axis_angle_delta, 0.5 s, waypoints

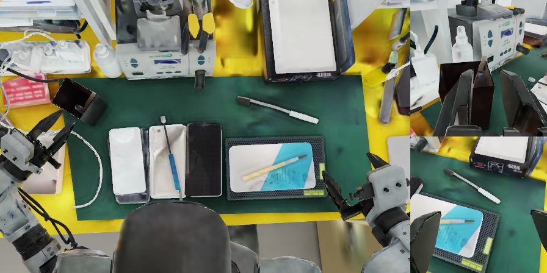R 171 -277 183, 74 32 -59, 38 -93 -4, 82. L 246 236 130, 78 -62 -8, -62 -78 0, 25. Camera 134 -5 854, 12 -3 -99, 3 -100 3

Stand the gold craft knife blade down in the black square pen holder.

right position: 0.0 0.0 0.0
left position: -0.7 -7.0 3.2; rotation: 0.04 0.75 -0.66 13.1; gripper: 2.5
